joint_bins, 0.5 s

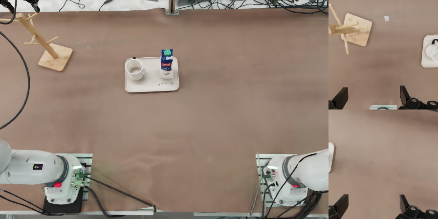R joints 17 2 -6 -88 3 92 -2, 567 -398 481, 2 5 -100, 24 -97 -5, 85. L joints -1 8 5 -82 -1 83 2, 557 558 453, -14 -1 -99, 5 -100 0, 85. Camera -38 29 1052, 32 1 -95, 0 -100 -1

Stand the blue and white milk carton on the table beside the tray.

141 129 140 115 126 148 163 253 128 128 128 128 128 128 128 255
